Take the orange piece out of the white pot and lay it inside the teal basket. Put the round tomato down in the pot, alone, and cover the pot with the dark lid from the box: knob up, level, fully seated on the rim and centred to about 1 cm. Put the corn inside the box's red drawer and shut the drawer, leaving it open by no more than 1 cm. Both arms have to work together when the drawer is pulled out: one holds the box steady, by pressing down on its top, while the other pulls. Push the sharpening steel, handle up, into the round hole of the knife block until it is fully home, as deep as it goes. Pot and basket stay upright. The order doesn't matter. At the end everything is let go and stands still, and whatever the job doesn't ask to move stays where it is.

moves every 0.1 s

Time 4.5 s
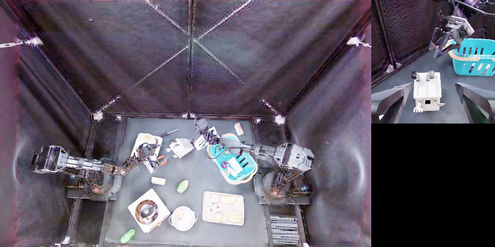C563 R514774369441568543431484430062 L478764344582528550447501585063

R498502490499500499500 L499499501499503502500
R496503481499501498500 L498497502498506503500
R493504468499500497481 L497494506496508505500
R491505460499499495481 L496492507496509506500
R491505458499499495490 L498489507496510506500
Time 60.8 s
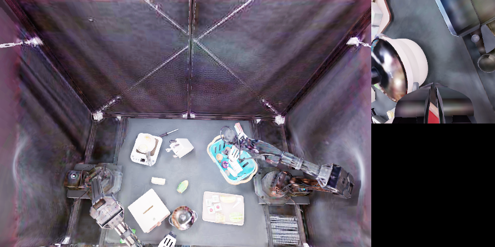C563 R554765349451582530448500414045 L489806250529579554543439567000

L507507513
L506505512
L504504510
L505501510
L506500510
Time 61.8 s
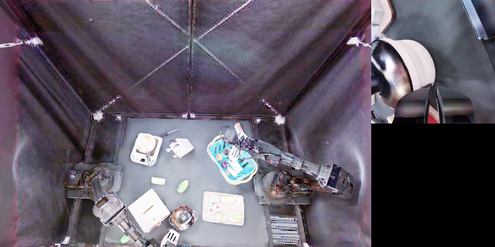C563 R554765349451582530448500414045 L492809255529579554542439567000

L504498508
L504497508
L504497508
L504496508
L504496507
L504496507
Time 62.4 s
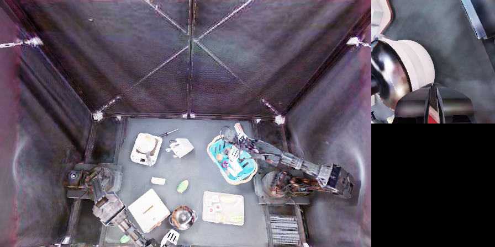C563 R554765349451582530448500414045 L492809255529579554542439567000

L504496507
L504496506
L503496504
L502496501
L500497500
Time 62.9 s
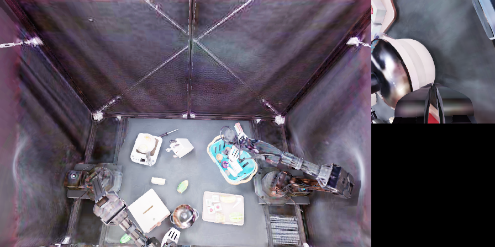C563 R554765349451582530448500414045 L493809257529578555542438567000

L500497499
L500498499
hold
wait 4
R490501494500496501460 L500500500
R480502488500493503460 L501500501
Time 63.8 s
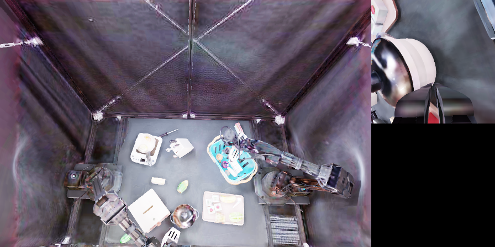C563 R553766348450582529450500413021 L493808257529578555541438567000

R470504481500489503469
R464504478500488504489
R461503477500487504500
R472501484500491503500
R472501484500491503500
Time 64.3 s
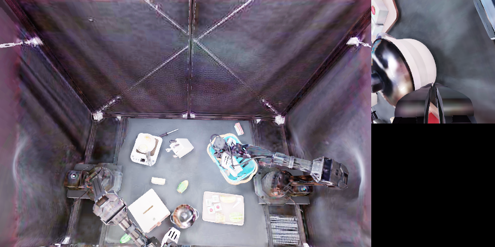C563 R540768340443580520465498407000 L494808257529578555542438567000

R468501483500490504500
R463502479500488504500
R473501484500491503500
R472500484500491503500 L498498499500500501500
R468500482500490504500 L496496497499501503500
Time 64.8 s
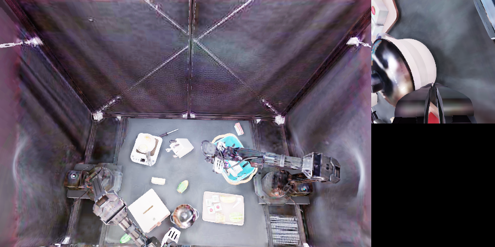C563 R527769333437577511479497402000 L493808257529579555542438566000

R463502477499488504500 L493496496498501504500
R472500482499491504500 L494496495
R472500484499492504500 L491494493498501504540
R468500482500490504500 L487493490497502507540
R463501477500488504500 L485491489496503509531
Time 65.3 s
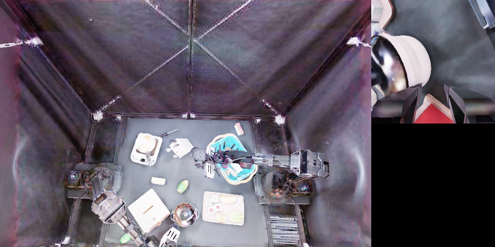C563 R514771325433574501495496400000 L490805256524582552548444567034

R473499483499492504500 L490493490497502506512
R473499483499492504500 L491494491496502507500
R469499481499491504500 L491494492495503509500
R463499477499489505500 L490493493494504511500
R473498482499492504500 L494494494495502508500
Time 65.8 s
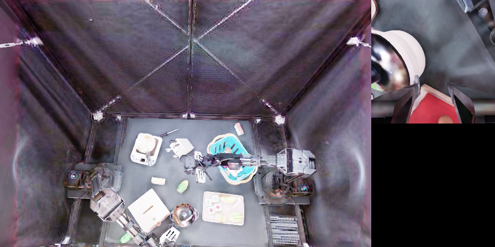C563 R501773317431571490510496401000 L486803255514587547558454567041

R473497482499492504500 L493495494495502508500
R469498481499490504500 L491495493494503510500
R464498476499488505500 L490494493493503511500
R474497481498491503500 L493495493495502508500
R474497480498491503500 L493496493495502508500
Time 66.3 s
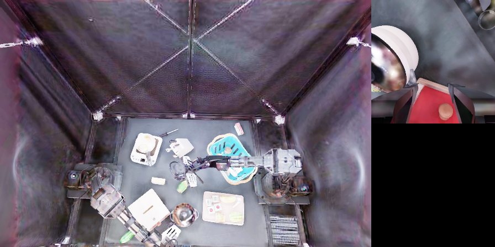C563 R489775310430568480524496403000 L483802255503591541567467567041

R469496479499490504500 L491496492494503510500
R464497475499488505500 L490494493493503511500
R474496480499491504500 L492495494495502508500
R475495481499491504500 L493495494495502507500
R470494480499490505500 L492496493495503509500
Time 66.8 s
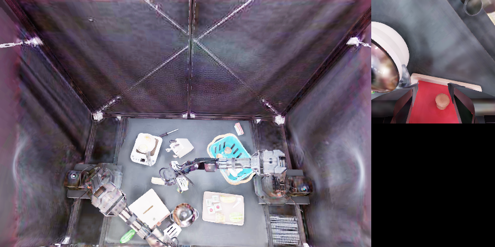C563 R477777302431566470538497408000 L479800255491593536573481566041

R465495475499488505500 L490495493494503511500
R475494480499491504500 L493497494495502508500
R475493479499490504500 L493499496496502506500
R471493479499489505500 L492499495496503506500
R470495477499489505500 L491499496496503506500
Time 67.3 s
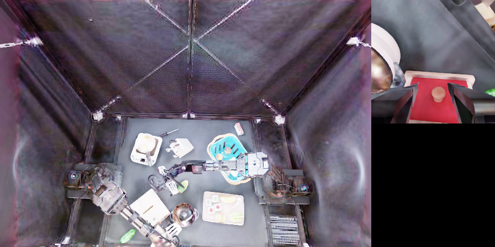C563 R464780295434563459551499414000 L477799255482593531577493564041

R479492482499492504500 L492500497497502505500
R487497486499494504500 L491502499498501504500
R491501491499496503500 L490504501498501504500
R493504493499497503500 L490504501498501504500
R495497494499498503500 L493503499499501503500
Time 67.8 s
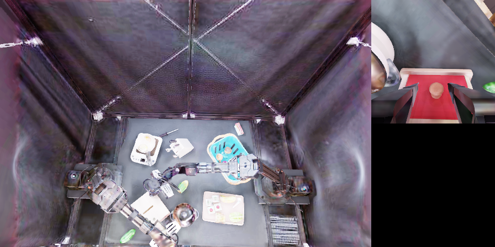C563 R459784291435561455557499418000 L474799257478593530577498563041

R497497495 L493504500
R499500496 L492505500
R500504496 L492505501
R501506496 L493505501
R502507496 L494504500
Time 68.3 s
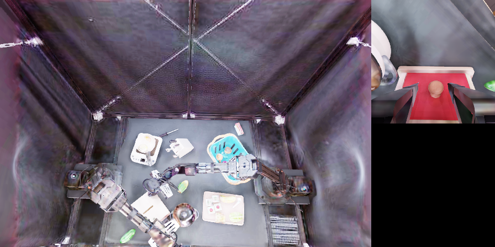C563 R457784291433559454557500418000 L473801259478593530578498563041

R503509496 L494505500
R503512496 L493505501
R504512496 L494505500
R505512496 L496503498
R506512496501498498500 L496503497
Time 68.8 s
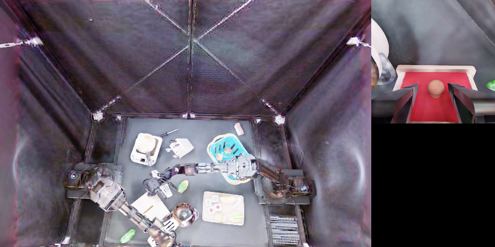C563 R457784291432558454557501418000 L472801260478593530578498563041

R506512496501498497500 L496502497
R506511496501499497500 L496502497
R506512496501498497500 L497502496
R506512497501498497500 L498502497
R506512497501498497500 L497502497
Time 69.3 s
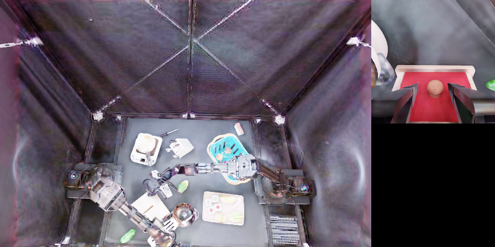C563 R457784291432558454557501418000 L471801260477593529578499563041

R506512497 L498502498
R506512497 L499501499
R506512497501499497500 L499501499
R506512497501499497500 L499502499
R506512497501498497500 L499502499
R506512496501498497500 L499502499
R506512497501498497500 L499502499
R506512497500498497500
R506512497501499497500
R506512497501499497500
R506512497501498497500 L500501501500500500460
R506512497501498497500 L500500501500500500460
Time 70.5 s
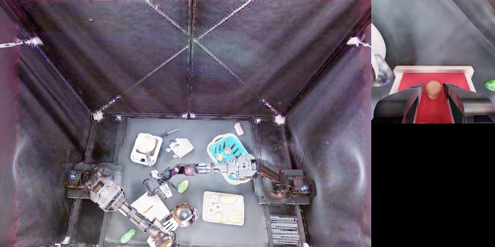C563 R456784291432558454557501418000 L471802259477593529578500563024

R506512497501498497500 L500500500500500500473
R506512497501498497500 L500500501500500500480
R506512497500498497500 L500500501500500500480
R506512497 L500500501500500500480
R506512497 L503500497
R506511498 L506500493
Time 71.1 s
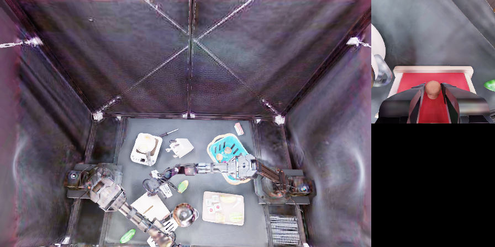C563 R456784291432558454557501418000 L471802259477593529578500563021

R506512497501499497500 L513500485
R506512497501499497500 L518500479
R506511497 L520500476
R506511497501498498500 L521500475
R506511497501498498500 L521500475
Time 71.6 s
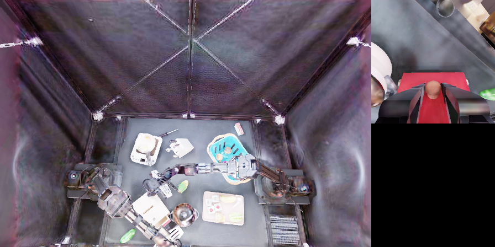C563 R456784290432557454557501418000 L478802250476592530578500563021

R506511497501499497500 L520500477
R506511497500499497500 L514500483
R506511497501498497500 L512499486
R506512497501498497500 L511499487
R506512497501498497500 L511500487
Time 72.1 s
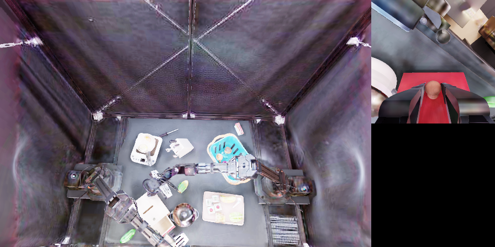C563 R456784290432558454557501418000 L483802244476592530578500562021

R506512497501499497500 L510500489
R506512497501499497500 L508499491
R507512497500498497500 L508500491
R507512497501498497500 L508499491
R506512497501499497500 L508500491
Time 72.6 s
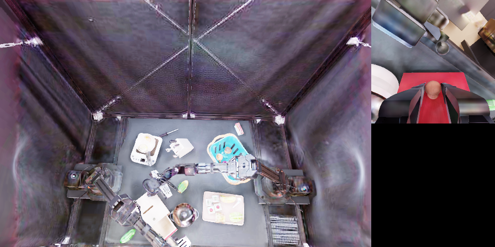C563 R456784290432557454557501418000 L486802241476592530578500562021

R506512497501499497500 L506500493
R507512497501498497500 L504500495
R507512497501498497500 L503499497
R507512497500498497500 L502499498
R506512497501499497500 L502500498
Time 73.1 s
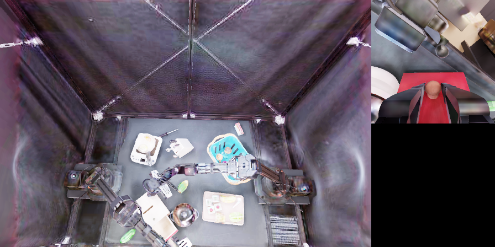C563 R456784290432557454557501418000 L486802240476592530578500562021

R506512497501499497500 L502500498
R507512497501498497500 L502500498
R507512496501498497500 L502499498
R507512497501498497500 L502499499
R507512497500498497500
R507512497501498497500
R506512497501499497500
R506512497501499497500
R507512497501498497500
R507501497501498497500
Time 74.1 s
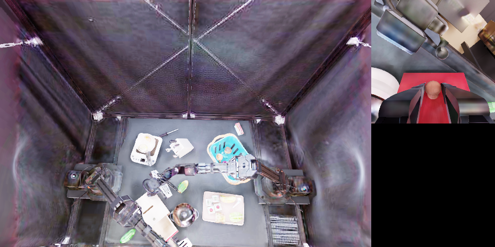C563 R456784290432558454556501417000 L487802239477593529578500562021

R507490497501498497500
R508476496501498498500 L500499500500499500522
R508462497 L500499500500499500522
R506459497 L500499500500500500517
R514452494501499503540 L500494500498500499500
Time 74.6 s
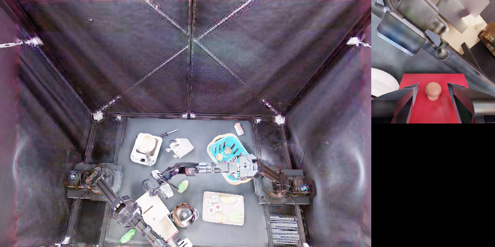C563 R459782290437563454557498418005 L487802239477593529578499563041

R525449492501499503540 L501488499497500498500
R526454490501499502540 L500486499497500497500
R531464488501498501532 L501475498495500495500
R537472488501498500519 L502469498492500494500
R542473488501499500507 L502464498491500493500
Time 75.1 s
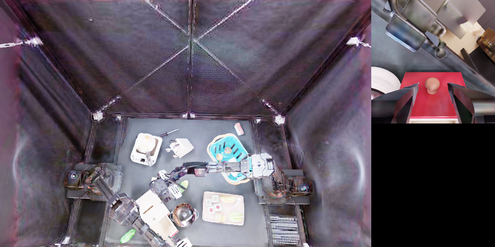C563 R471773288439565455558499419061 L488797237482596523578499563041

R531475491 L501472500493500495500
R532476490500499501500 L501472501493499495500
R537478490501499501500 L501469502492499494500
R543476489501499500500 L501463502491499493500
R531479490 L501470503493499494500
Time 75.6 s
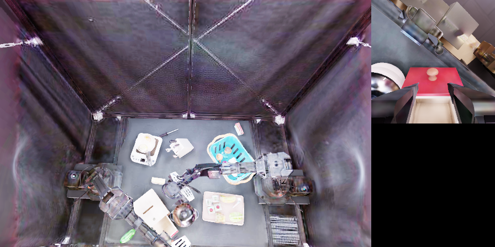C563 R485768284440567456559500419061 L489787237491599512577499563041

R532481490501499500500 L500477506494497496511
R537483491 L501480509495495498511
R543480489501499500500 L502477511494493498506
R532483491 L502482510496495498500
R533485491501499499500 L501486513497493500500
